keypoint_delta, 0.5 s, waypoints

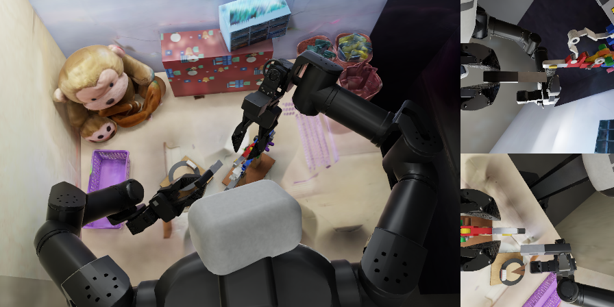R 18 992 378, -36 77 -52, -82 0 57, 35. L -96 970 289, 75 -60 30, -61 -42 67, 20. Camera 1266, -2 93 35, 100 2 0

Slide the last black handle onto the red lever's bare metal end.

R500500500496500502504500497 L533499460455504548438475577
